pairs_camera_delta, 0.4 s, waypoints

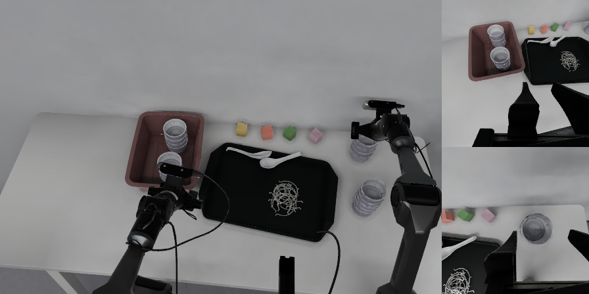R 478 -41 1383, 5 10 99, 100 8 -6, 99. L -101 123 1180, 21 -7 98, 95 25 -18, 49. Camera 1237, 0 -58 -81

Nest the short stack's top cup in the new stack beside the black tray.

R: position x=-1 y=+11 z=+36 rotation rx=+0.7 ry=-0.1 rz=+0.1 grip=+1 | L: position x=+0 y=+0 z=+0 grip=+1
